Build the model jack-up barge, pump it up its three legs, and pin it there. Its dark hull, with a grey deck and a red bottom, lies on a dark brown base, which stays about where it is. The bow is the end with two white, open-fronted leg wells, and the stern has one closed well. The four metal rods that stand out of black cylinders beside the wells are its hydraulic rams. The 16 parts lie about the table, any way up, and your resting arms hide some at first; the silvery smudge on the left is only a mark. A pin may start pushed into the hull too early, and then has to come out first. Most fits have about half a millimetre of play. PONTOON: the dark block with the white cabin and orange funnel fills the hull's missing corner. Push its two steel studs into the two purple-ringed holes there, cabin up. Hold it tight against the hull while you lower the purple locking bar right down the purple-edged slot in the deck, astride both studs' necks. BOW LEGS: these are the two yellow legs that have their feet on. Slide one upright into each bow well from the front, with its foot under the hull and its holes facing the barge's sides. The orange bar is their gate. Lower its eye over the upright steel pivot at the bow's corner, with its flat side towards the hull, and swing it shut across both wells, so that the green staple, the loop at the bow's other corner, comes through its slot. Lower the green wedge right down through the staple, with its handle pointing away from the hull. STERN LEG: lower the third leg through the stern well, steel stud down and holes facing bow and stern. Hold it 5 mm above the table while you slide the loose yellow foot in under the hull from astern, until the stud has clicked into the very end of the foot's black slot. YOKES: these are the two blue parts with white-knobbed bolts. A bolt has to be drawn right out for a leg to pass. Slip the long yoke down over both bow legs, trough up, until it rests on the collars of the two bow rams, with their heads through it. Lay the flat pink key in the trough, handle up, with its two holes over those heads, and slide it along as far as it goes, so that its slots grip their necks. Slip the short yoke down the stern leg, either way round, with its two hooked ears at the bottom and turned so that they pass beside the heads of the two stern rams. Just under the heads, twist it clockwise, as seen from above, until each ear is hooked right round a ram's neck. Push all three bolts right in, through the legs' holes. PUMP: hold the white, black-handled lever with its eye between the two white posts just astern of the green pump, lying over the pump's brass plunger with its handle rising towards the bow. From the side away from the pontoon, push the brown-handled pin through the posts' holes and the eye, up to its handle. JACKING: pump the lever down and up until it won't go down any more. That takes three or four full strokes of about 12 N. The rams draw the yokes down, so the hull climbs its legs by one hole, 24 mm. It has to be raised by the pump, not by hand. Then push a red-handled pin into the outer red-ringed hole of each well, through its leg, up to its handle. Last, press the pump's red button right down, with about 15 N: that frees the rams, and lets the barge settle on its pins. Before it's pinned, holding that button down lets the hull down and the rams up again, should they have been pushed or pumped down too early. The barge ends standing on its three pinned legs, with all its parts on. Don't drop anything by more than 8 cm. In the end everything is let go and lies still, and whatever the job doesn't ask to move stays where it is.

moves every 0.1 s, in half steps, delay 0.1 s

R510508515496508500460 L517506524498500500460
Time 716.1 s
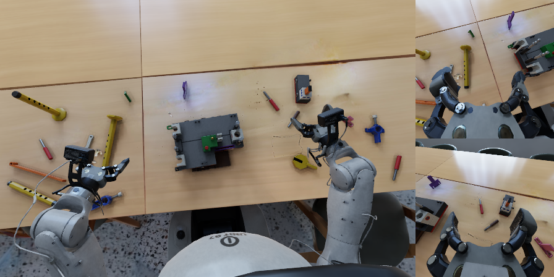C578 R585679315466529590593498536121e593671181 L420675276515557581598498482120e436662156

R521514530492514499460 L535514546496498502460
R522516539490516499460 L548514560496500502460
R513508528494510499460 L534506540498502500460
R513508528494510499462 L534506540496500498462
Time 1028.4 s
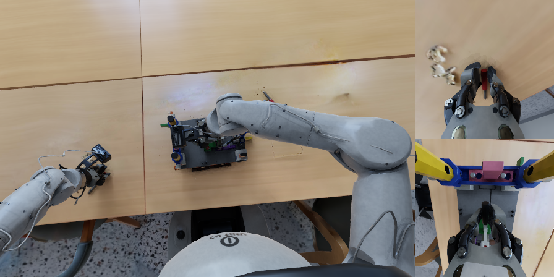C578 R486691288454588490482502598015e584608267 L394724260517597519578499438014e381600200

R498482504e510502499
R496502502
R496514498
R496522498
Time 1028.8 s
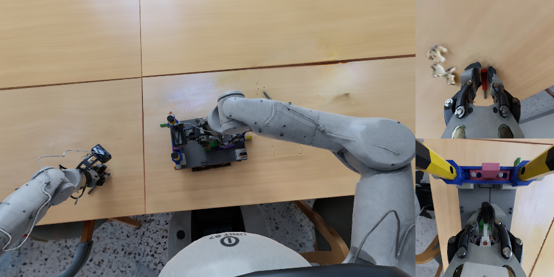C578 R486689289453588491482501598015e585608267 L394724260517597519578499438014e381600200

R496526498
R496530496498500498490
R498532496
R503530494
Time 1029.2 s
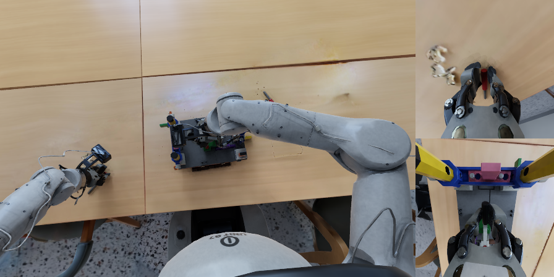C578 R485691289452587491482500598015e584610267 L394724260517597519578499438014e381600200

R505530494
R507532495
R507532493
R511532493499500494490
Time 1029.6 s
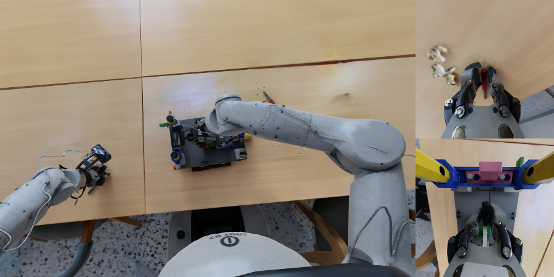C578 R484693289452587491482500598015e583611267 L394724260517597519578499438014e381600200

R515534492499500492490
R515530492499500494490
R515526492499500494490
R515524492499500494490
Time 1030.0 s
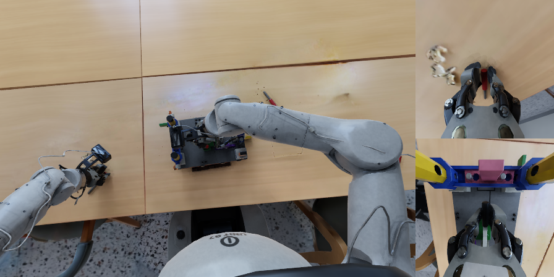C578 R484695289452587491482500598015e583612267 L394724260517597519578499438014e381600200

R515524492499500494490
R515524492499500494490
R515524492499500494490
R515522492499498494490
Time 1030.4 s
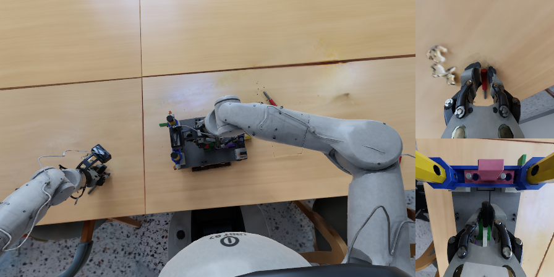C578 R484695289452587492483500599015e583612267 L394724260517597519578499438014e381600200

R515522492499498494490
R515522492499498494490
R515522492499500494490
R515522492499500494490
R515522492499500494490
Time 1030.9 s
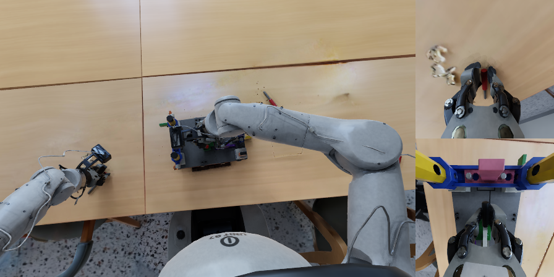C578 R484695289452587492483500599015e583612267 L394724260517597519578499438014e381600200

R515522492499498494490
R511506493498498496490
R509488495498500498490
R508474499
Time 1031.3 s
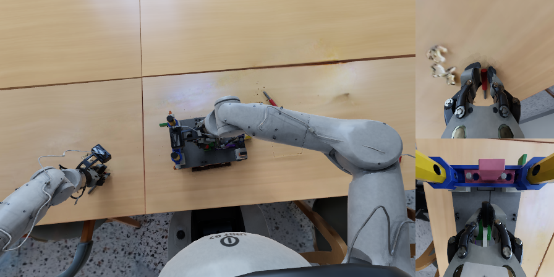C578 R484695289453588492483500599015e583612267 L394724260517597519578499438014e381600200

R504462502500498500490
R501452506
R505450507
R501464506e514494498
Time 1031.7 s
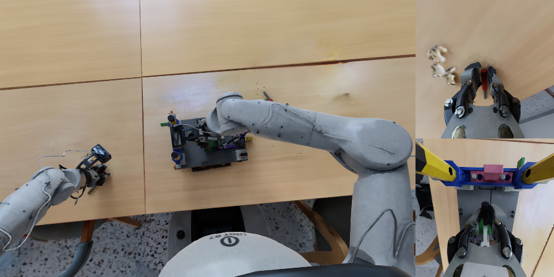C578 R486689288454588490482502598015e585609267 L394724260517597519578499438014e381600200

R497480506e508502499
R494498501
R496510498
R496518498
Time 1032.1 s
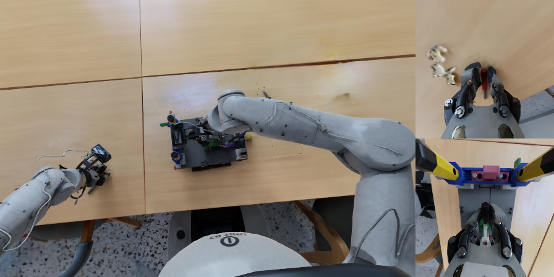C578 R486687289453588491482501598015e586609267 L394724260517597519578499438014e381600200

R496522496500502500490
R498522496
R500524496498500498490
R501522494
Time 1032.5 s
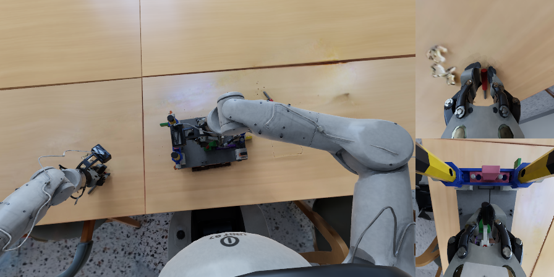C578 R485689289452588492483500599015e586610267 L394724260517597519578499438014e381600200

R503524494
R505526494
R505524494
R509524493499500494490
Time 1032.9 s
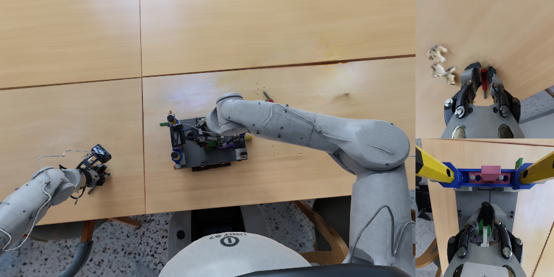C578 R485690289452587491483500599015e585611267 L394724260517597519578499438014e381600200

R513526493499500494490
R513524493499498494490
R511524493499498494490
R513522493
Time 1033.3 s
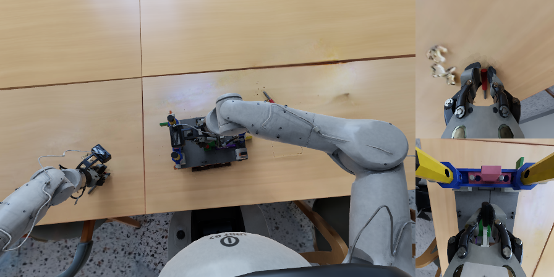C578 R484691289453588491483500598015e584611267 L394724260517597519578499438014e381600200

R513522493
R513520493
R513520493
R513520493
R513520493
R513520493
R513520493
R511520493
R511520493
R513520493
R513522493
R513526491
R515528492497500494490
R515530492497500494490
R515528492497500494490
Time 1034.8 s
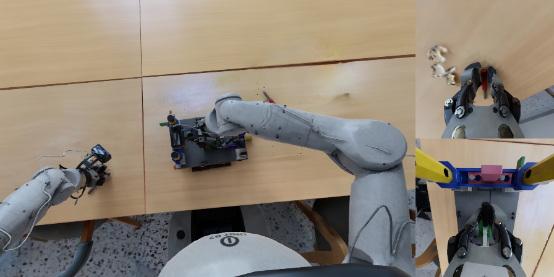C578 R484692289453588491482500598015e584612267 L394724260517597519578499438014e381600200

R515526492499500494490
R515524492499500494490
R515524492499500494490
R515524492499500494490
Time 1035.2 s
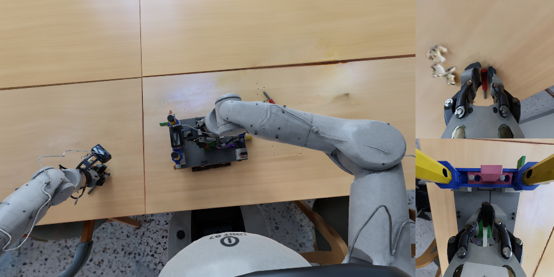C578 R484692289453588491483500599015e584612267 L394724260517597519578499438014e381600200

R515524492499500494490
R515524492499498494490
R515524492497498494490
R515524492497498494490
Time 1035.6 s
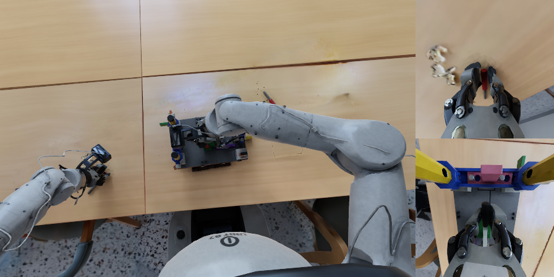C578 R484692289453588491483500598015e584612267 L394724260517597519578499438014e381600200

R515524492499500494490
R515524492499500494490
R515522492499500494490
R515522492499500494490
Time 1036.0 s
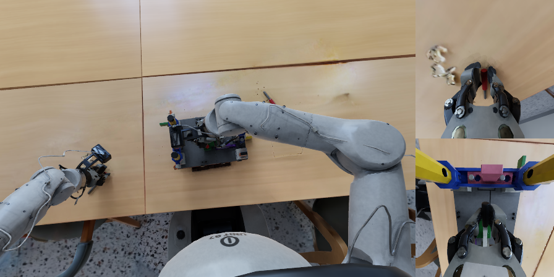C578 R484692289453588491483500598015e584612267 L394724260517597519578499438014e381600200

R515522492499500494490
R515522492497498494490
R515522492497498494490
R515522492
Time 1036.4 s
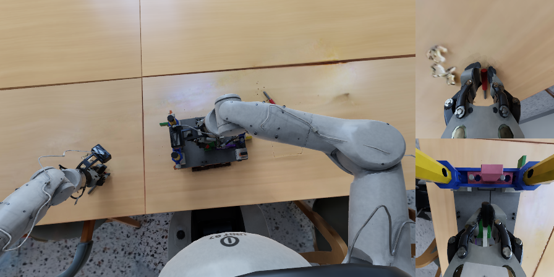C578 R484692289453588491483501598015e584612267 L394724260517597519578499438014e381600200

R515522492
R515522492
R517526492499500494490
R517528492499500494490
R517530492499500494490
R519534490497500492490
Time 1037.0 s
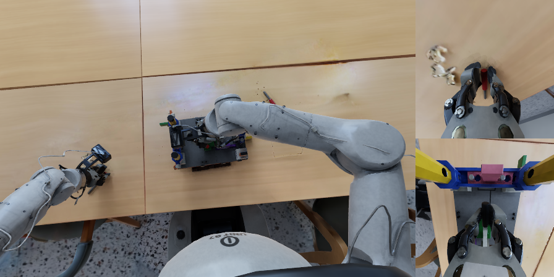C578 R484693289453588491483500598015e584612267 L394724260517597519578499438014e381600200

R519532490497500492490
R519532490497500492490
R519530490497500492490
R519530490497500492490
R519530490497500494490
R519530490499500494490
R519530490499498492490
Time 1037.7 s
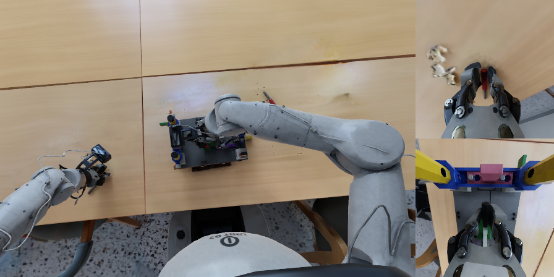C578 R484693289453588491483501599015e584612267 L394724260517597519578499438014e381600200

R519530490497498492490
R519530490497500492490
R519530490497500492490
R519530490499500492490
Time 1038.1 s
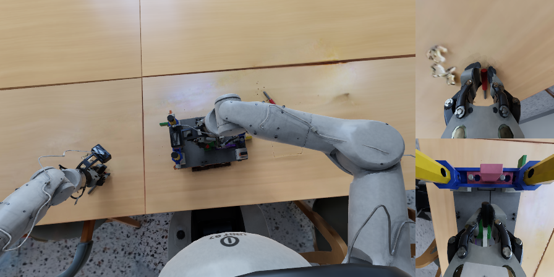C578 R484693289453588491483501599015e584612267 L394724260517597519578499438014e381600200

R513510493498500496490 L502458502
R504488498498498498490 L503416506
R504474500500498500490 L515438542504494498490
R502462502 L528482570504490496490
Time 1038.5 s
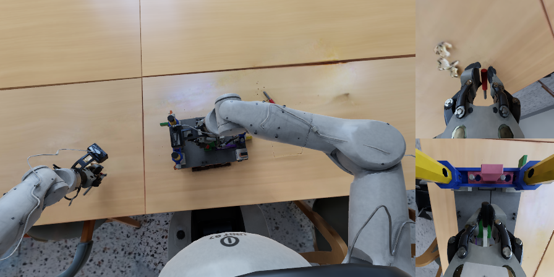C578 R485692288454588490483501598015e584611267 L395716261516597519579498439014e381598195

R500460504502500502490 L527506561500492500490
R497472506502500504519 L524512559498492502490
R498484504502500502519 L526516559498490500490
R496490502502500502516 L529516566498490500490e521520565
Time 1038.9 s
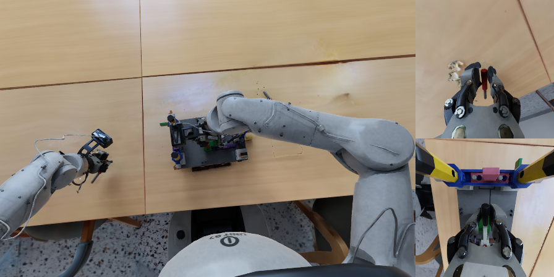C578 R485687289453588491483501598023e586609267 L401716274516597520583498445014e383598206

R498496500 L518512538e512518536
R500466502 L522506539498494500490
R502436500 L526502551498488502490
R502420504e514478498 L537496566500488500490
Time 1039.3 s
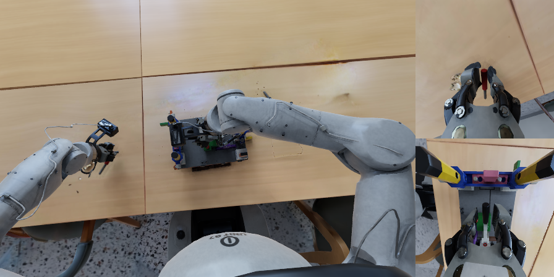C578 R485683289453588491483501598033e587608267 L405718284515597520587497450014e386601215

R526436505502506504509e546490489 L540490561498488500490
R548452501503514510509 L538486559498486502490
R562462501503516510506 L541480561500486502490
R562464501503514510500 L542476557500486502490
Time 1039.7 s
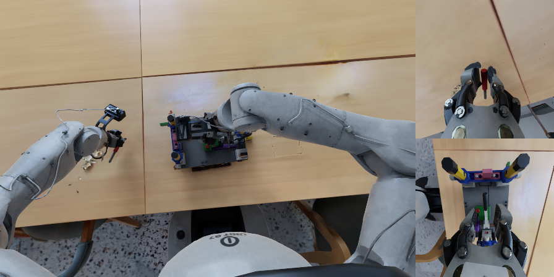C578 R492672289449586495489499599040e597605264 L413715296513597520591497459014e392602225

R564464503503516510500 L544474555498486500490e524512533
R568466504503518510500 L544470557498486500490e527512531
R542476501503510506500 L530482538500490500490
R542478501503510506500e548512465 L530482536500492500490
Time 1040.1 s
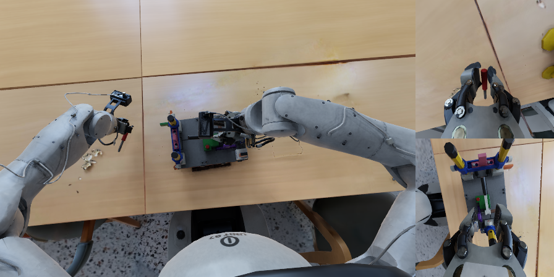C578 R505666290443582503501497600041e612604256 L421710307510597520595497469014e397603232

R554472502503514510500e560514452 L534478542498488500490
R568472504501516512500 L546472557500486500490
R542480501501510506500 L528480539500490500490
R542480499501510506500 L530480538500492500490
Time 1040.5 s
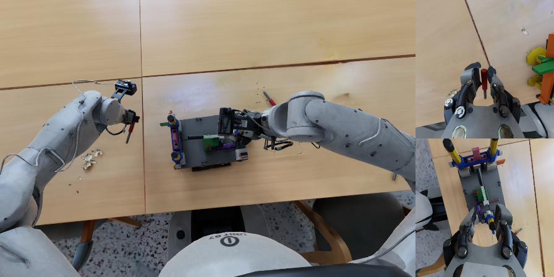C578 R515662291439579509510496599041e623606247 L428706315508598520597496477014e403604238

R554472500503514510500 L535478544498486502490
R568466506503518510500 L552470554500486500490
R542478501501510506500 L532480536500492500490
R542478501503510506500 L533484530500488502490
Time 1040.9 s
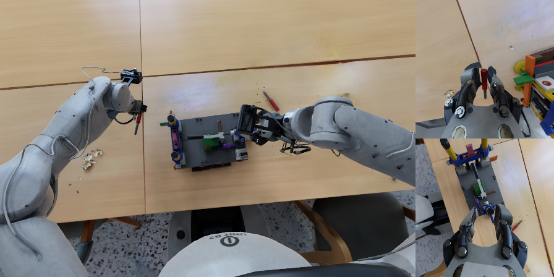C578 R526657291436575516520495598041e632606237 L435702323506598520599497485014e410604244

R554474500503514510500 L547482533498480502490
R568468504503518510500 L566478540498480500490e555518530
R542480501501510506500 L539488527500488500490e534516518
R540486500503510506500 L542494519500486500490
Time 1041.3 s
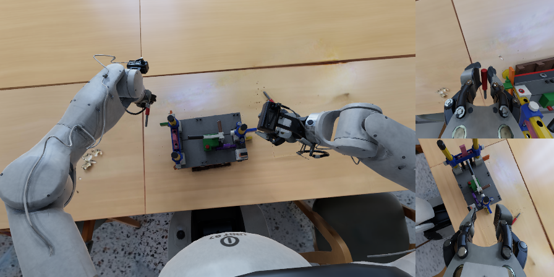C578 R536653292434571524529496596041e639606225 L444698330503598519600498497014e419605249

R553488498503514508500 L552492522498478502490
R568490500503518510500 L573486528498476502490
R542494499501510506500 L546492519498486502490
R547502497496512500500 L545510507498494500490
